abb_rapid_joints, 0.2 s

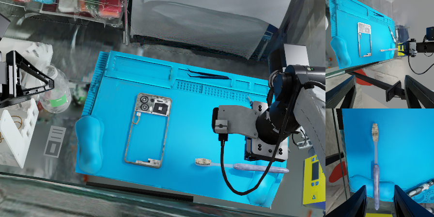R joints 6 107 84 -67 -8 -84, 345 -190 102, 0 14 -99, 100 0 0, 38. L joints 13 85 82 -71 50 -1, 316 189 266, 35 -71 -61, -5 -66 75, 65. Camera 0 3 852, 47 -2 -88, 12 -99 9
T_ROB_R: MoveAbsJ [6.1,106.6,84.3,-66.6,-8.1,-83.9], vmax, fine, tool0;
T_ROB_R: g_MoveTo 37.6;
T_ROB_L: MoveAbsJ [12.6,84.5,82.2,-71.0,50.4,-1.4], vmax, fine, tool0;
T_ROB_L: g_MoveTo 65.3;

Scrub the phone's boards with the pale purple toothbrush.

T_ROB_R: MoveAbsJ [2.8,107.1,78.7,-61.7,-14.3,-87.4], vmax, fine, tool0;
T_ROB_R: g_MoveTo 37.0;
T_ROB_L: g_MoveTo 64.7;
